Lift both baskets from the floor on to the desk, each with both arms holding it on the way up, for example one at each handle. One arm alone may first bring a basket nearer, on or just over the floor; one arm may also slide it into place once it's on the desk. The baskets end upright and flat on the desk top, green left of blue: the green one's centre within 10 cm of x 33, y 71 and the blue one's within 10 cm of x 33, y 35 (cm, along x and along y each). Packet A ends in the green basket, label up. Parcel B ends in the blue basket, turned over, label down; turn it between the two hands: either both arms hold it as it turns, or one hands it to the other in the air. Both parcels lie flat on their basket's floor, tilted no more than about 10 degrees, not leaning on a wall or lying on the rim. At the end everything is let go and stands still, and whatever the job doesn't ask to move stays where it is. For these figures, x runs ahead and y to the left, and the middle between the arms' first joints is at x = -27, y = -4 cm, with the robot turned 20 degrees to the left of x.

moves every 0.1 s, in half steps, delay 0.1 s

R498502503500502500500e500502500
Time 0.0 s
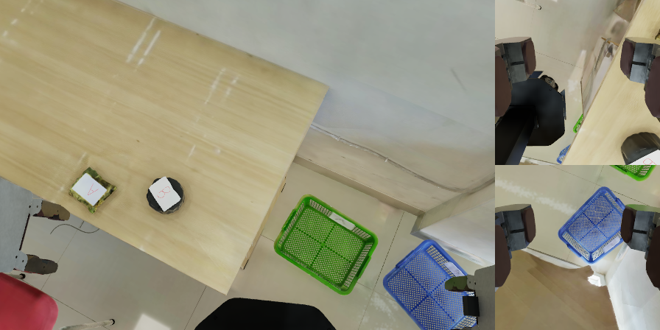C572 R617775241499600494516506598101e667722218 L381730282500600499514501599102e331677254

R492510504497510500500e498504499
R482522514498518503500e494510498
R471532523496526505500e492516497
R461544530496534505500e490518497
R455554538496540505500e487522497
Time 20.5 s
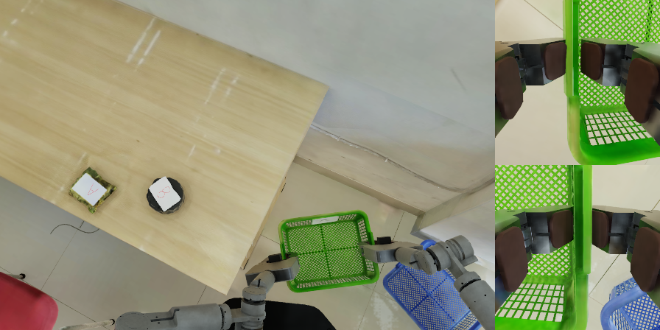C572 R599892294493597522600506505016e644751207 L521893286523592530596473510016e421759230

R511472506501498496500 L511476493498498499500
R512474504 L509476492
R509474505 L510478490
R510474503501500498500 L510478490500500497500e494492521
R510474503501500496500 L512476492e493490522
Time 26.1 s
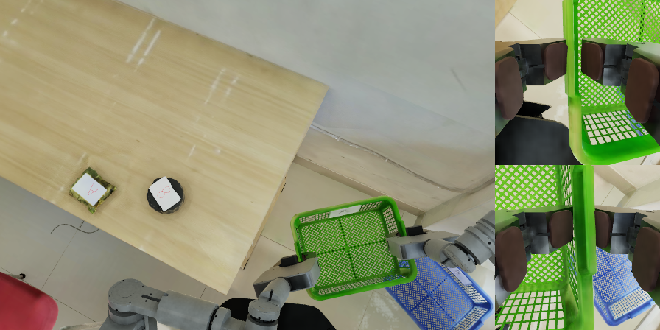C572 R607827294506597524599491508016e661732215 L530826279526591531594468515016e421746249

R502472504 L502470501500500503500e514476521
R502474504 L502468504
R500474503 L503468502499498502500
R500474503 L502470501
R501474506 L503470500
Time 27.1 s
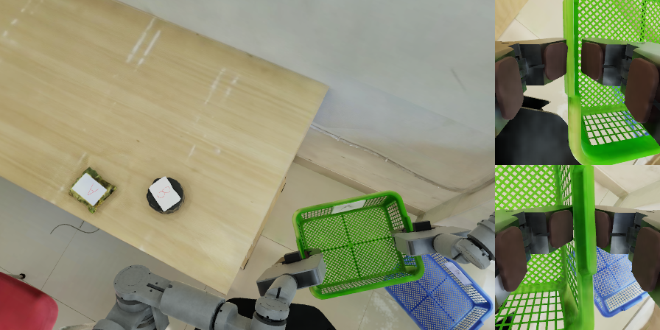C572 R608814295506597524599491509016e661728218 L531812279523592531594471516016e428736256

R502474501500500503500e497504500 L503470502499500502500
R500474503e496506499 L502472504e515468520
R499476502 L503470505500500503500e513464523
R500478503 L501474506
R502476501500502503500 L503472505500502500500
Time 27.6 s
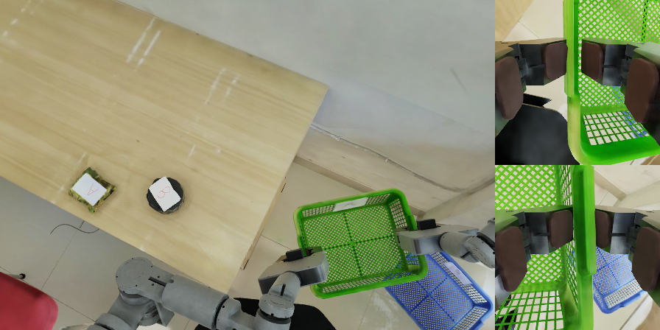C572 R608807295505597524599493508016e661727220 L531804280521593530595474516016e431729261

R500474500 L502472507499502502500
R502474501500502503500 L501472508500502503500e508464522
R502476501e494508501 L504470508e506460525
R503476500500502503500e492510501 L503468512502502501500
R498476499499502504500 L501470511499502502500
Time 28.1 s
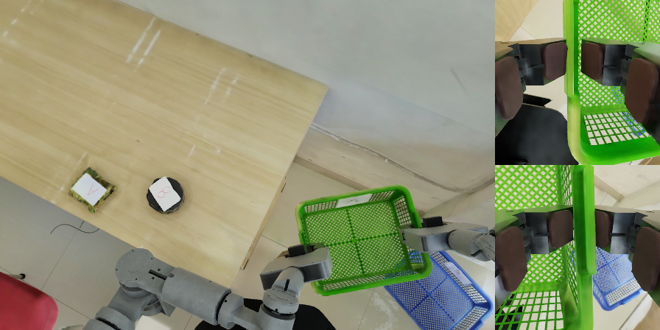C572 R609800295503597524600495506016e661726220 L532797282520593530596475514016e432723264

R500474500499502504500 L501472508499504502500
R500478500 L502474507e502460520
R501478498500502503500 L501474508500502503500e503454522
R501476498500504503500e494508501 L500472516
R503476500499504504500e493510502 L503472512502504501500
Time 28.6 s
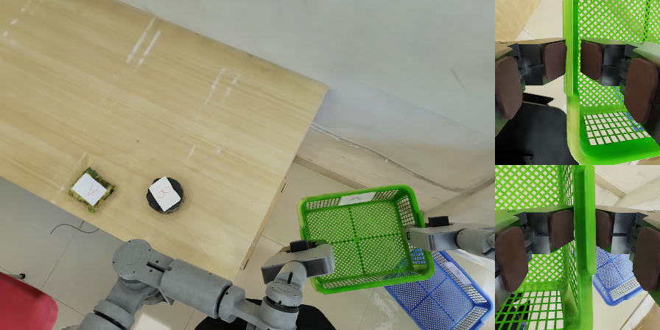C572 R610794294501597523600498503016e661726221 L532790284519594529597477512016e434714268

R498476499501504506500 L501472511e499458517
R501476498 L501472511499504502500e499450520
R501476498500502503500 L500470513
R503474500501502506500 L503470512500502503500
R503476500501502506500 L501474511500504503500
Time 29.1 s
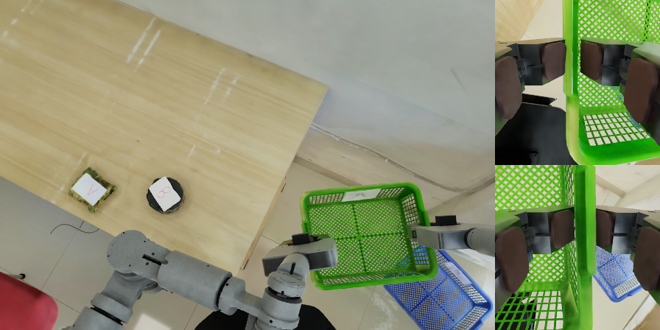C572 R610788293498597523600502500016e660726222 L532783287518594528597479508016e434705271

R503478500500504503500e489508507 L503474510e500454513
R503476500500504503500e485510509 L503472510500502503500e498446516
R497476498499502504500 L500470516502504504500
R500476497499502504500 L502470514
R501476498499504504500 L501472511499504502500
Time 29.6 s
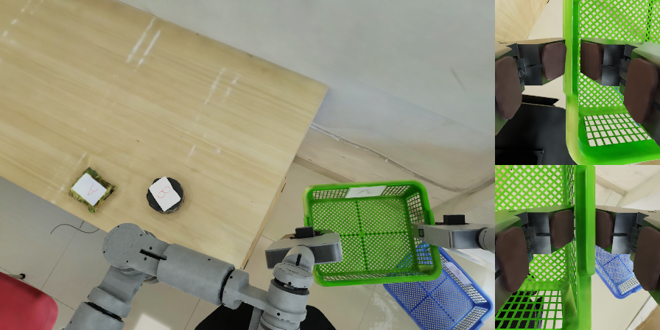C572 R610782293495597523600505497016e660726223 L533776289517595527598481505016e435695273

R503476500499504504500 L503472510e495452509
R503474500502502504500 L503472510500502500500e495446509
R501476498502502504500e489506507 L500472516502504501500
R501478498500502503500e485508509 L500474513
R494478501501502506500 L501472511500502503500
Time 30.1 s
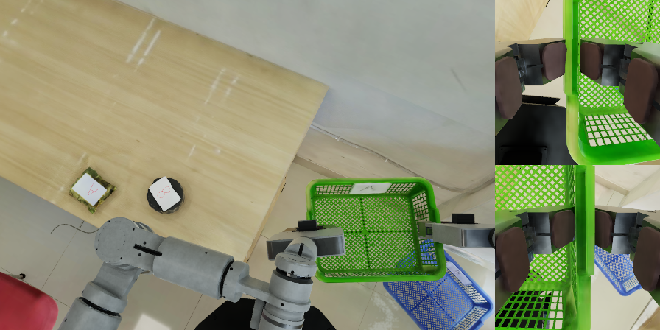C572 R611776292493597524599509494016e660725224 L533770292517595526598482501016e435686274

R498478499501502506500 L500472510e500454503
R500476500499504504500 L501472511500504500500e493450505
R500476500499504504500 L499470517
R500476500501502506500 L499472514500502503500
R500476500e491504508 L500472510500504503500
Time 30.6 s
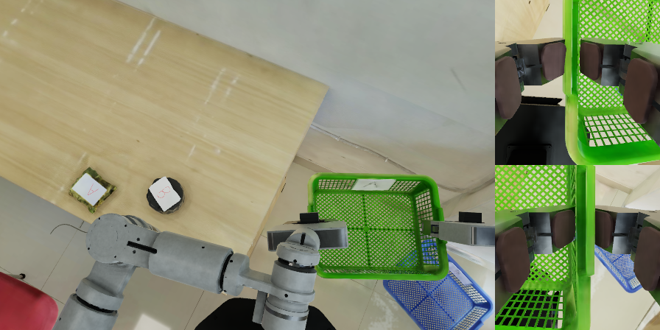C572 R611769292489596524599514491016e659724226 L533762295516595525599484498016e435677275

R502478501502502504500e486506512 L500474510e496462499
R495478503502502507500 L500474510500502500500e492458501
R496476502501502506500 L498470516502504501500
R496476502501502506500 L499472514
R496476502501502506500 L498474512500502500500
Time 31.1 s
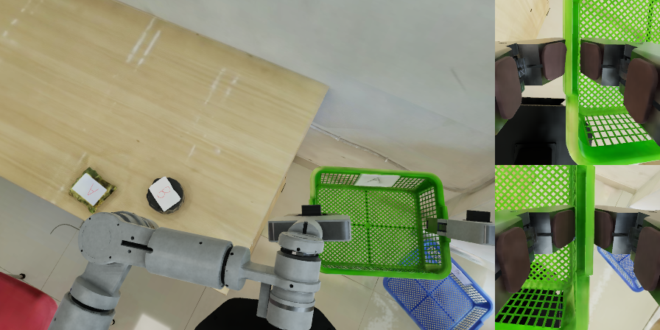C572 R610763292484596525598519489016e658723228 L533755297516596525599485495016e435669274

R497478500501502506500 L498474512e490466500
R499476502502502507500 L498472512500504500500e490460497
R498476503502502507500e491502508 L496470515
R498478503e487502513 L497474513500502500500
R493478502501500506500 L497476510
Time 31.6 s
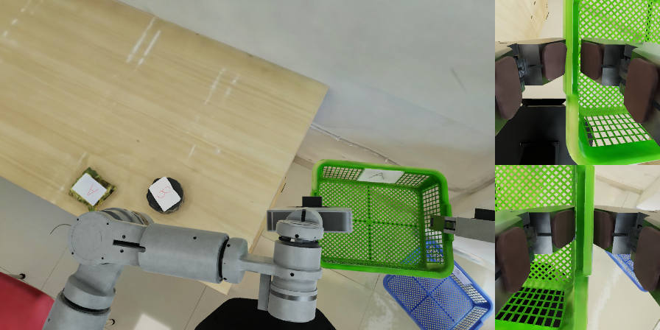C572 R610758293481595526596523487016e657722229 L533749299516596524599485492016e434663273

R495478503502502507500 L498474512500502500500
R495478503502502507500 L498474512500504500500e490466497
R495476503502500507500 L496474512e487462497
R495476503502500507500 L495470516501502498500
R495478503502502507500 L496472515
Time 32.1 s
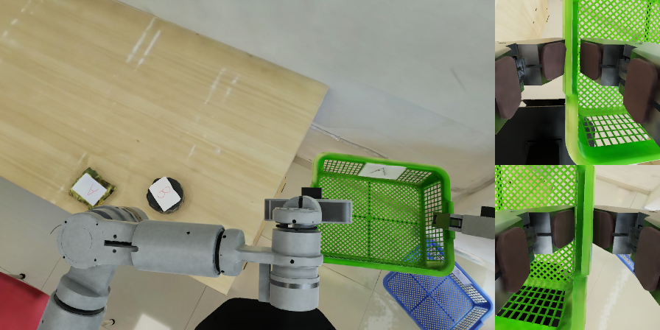C572 R608752293475593528594530486016e657721230 L532742303517596523598485488016e433657272

R496478502502502507500 L497474513500504500500
R496478502502502507500 L497476510
R495478503e491498511 L497476510500502500500e492472494
R492478504501502506500e490498513 L496474512501502498500e489468494
R489476504502500507500 L494472518501502498500
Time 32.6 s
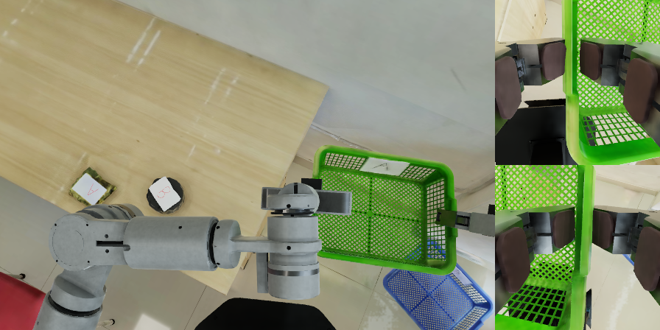C572 R607747294471591529592535484016e657719232 L531736305518596523598485486016e432653271

R492478504502500507500 L493474515500504500500
R492478504502502507500 L494474513
R493476502502502507500 L494474513500502500500
R492476504502502507500 L494474513500502500500
R495484503 L497480510e493476492
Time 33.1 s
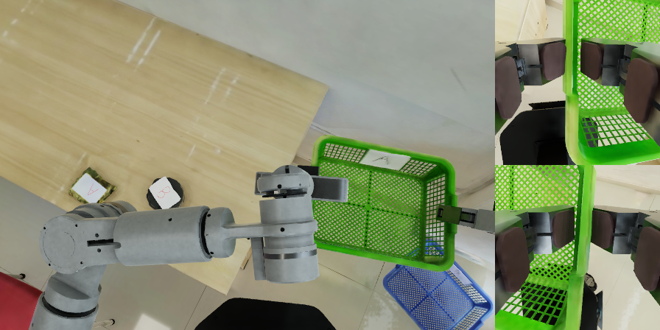C572 R605740295465588532589541483016e656718233 L530729309519596522597485482016e430648270

R492486504502502504500 L493484512500502500500e488476496
R483482505503502505500 L485482519501504498500
R481480505503502505500 L485482519500504500500
R482482506502502504500 L484482518500504500500
R482482506501502506500 L485482516
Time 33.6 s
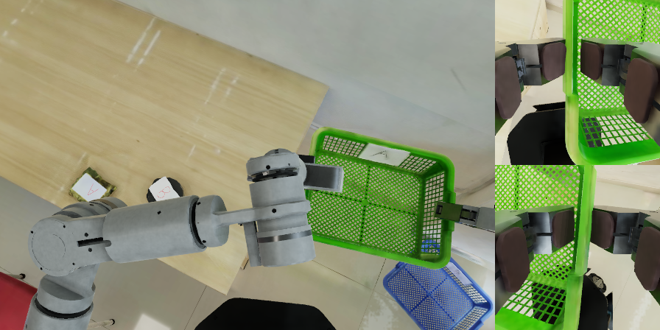C572 R601736296463586534587545482016e655718234 L527725313520596522596485479016e429645270

R481480505502502507500 L484482518500504500500
R483484505 L488486516
R482488506503502502500 L485490516500502500500e490484497
R477488507502502504500 L479492517e484484498
R474490507502502504500 L477492520502502501500
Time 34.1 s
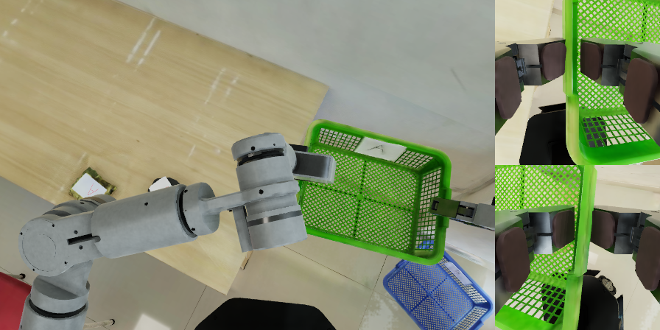C572 R596732297459584536584550480016e652717237 L522721317521595521596485475016e426643270

R475490506 L478494518502504501500
R475488506503502502500 L479494517
R474488507503504502500 L478494518500504500500
R474488507502504504500 L478494518
R481492505 L483496515
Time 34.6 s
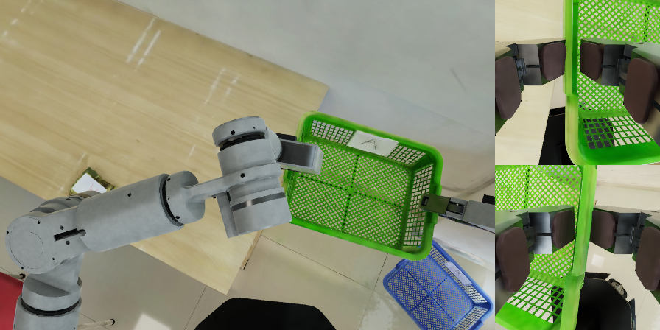C572 R590729299458582539582552478016e649717239 L517719322520595522595486472016e422642271

R482492506 L483498515499502502500
R477492507502502501500 L479498517500504503500
R474490507503504502500 L478496518e484492500
R475490506 L476496517500502500500
R474490507502502501500 L476496517500504500500
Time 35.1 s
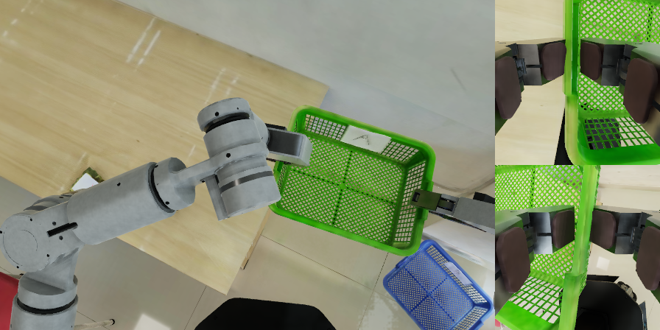C572 R584727301458581541581554477016e646716241 L512719326520596521594487469016e420642271

R474492507502502504500 L476496517502504501500
R472492506502502504500e492500504 L478498518
R475492506 L479498517500502500500
R477492507502502501500 L478498515500504500500
R475492509502504501500 L478498515
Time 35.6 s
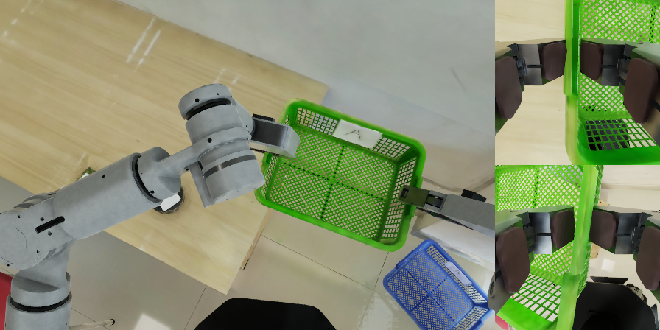C572 R577725303457579543578557474016e642716244 L506718330520596521593488466016e416642272

R474492507502502501500 L476498517500502503500
R472492506503502502500 L476498517
R473492509e480502509 L478498518500502500500
R474492507502502501500 L478498518500504500500
R472492506 L476498517
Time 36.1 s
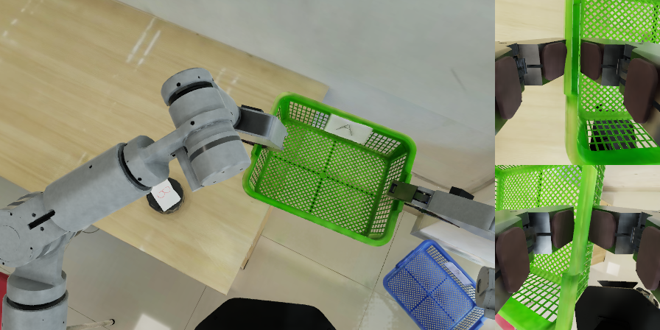C572 R571723305457578546577558473016e637716246 L501717335520596521592489463016e413643273

R474492507502502501500 L480498515502502501500
R475492509 L478498515
R474494510500500503500 L478500515500502500500
R473494512 L476502517
R474494510502500501500 L476502517502502501500
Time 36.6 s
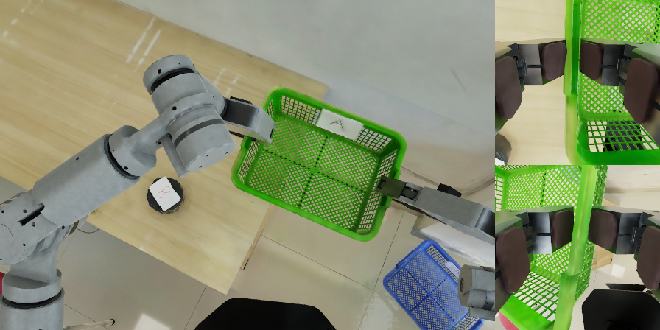C572 R564722307456576548575561473016e628717250 L494717339520596521592490461016e410643274

R473494509 L476500517
R473496512500502500500 L476500517
R473496512 L475500516499502502500
R474494507500500500500 L479502514
R475496509 L479502514
